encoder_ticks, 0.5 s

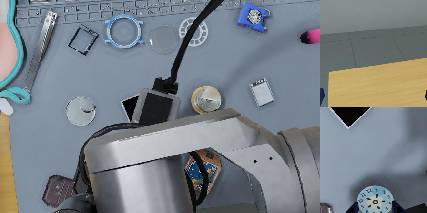R joints -86 -35 77 -118 -80 83 28, 221 -12 31, 0 0 -100, -26 -96 0, 35. L joints -23 10 13 -128 16 70 91, 538 228 214, 95 -12 -29, -12 -99 4, 103. Camera 310 8 703, 1 -8 -100, 1 -100 8
1072,1654,2929,707,1134,2997,2371,35,1786,2166,2194,595,2231,2845,3081,103

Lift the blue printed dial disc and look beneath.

1064,1665,2899,673,1122,3030,2407,26,1786,2166,2194,595,2231,2845,3081,103
